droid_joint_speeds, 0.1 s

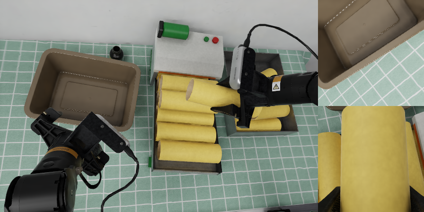R joints 29 97 -94 21 65 -53, 335 -34 261, 23 49 -84, 96 -25 11, 53. L joints 2 60 -54 -6 57 50, 266 289 234, 53 -1 -85, -61 -70 -37, 99. Camera 156 206 733, 31 -19 -93, -7 -98 17

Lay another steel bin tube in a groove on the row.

[0.20, 0.21, 0.06, 0.15, 0.00, -0.06, 0.58, 0.00, 0.00, 0.00, 0.00, 0.00, 0.00, 0.00]
